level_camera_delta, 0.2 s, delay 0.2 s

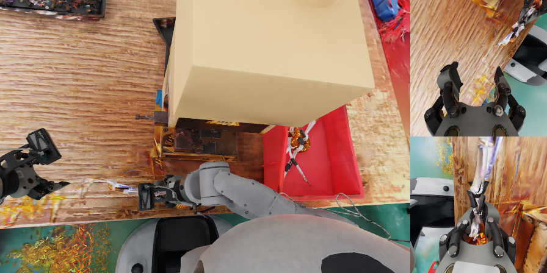R 38 836 53, -53 85 -5, -10 -1 100, 16. L -213 703 96, 48 81 34, 58 -1 -82, 74. Camera 880, 21 94 27, 98 -22 0

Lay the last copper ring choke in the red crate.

R504488497499500499484 L500500500500500500501
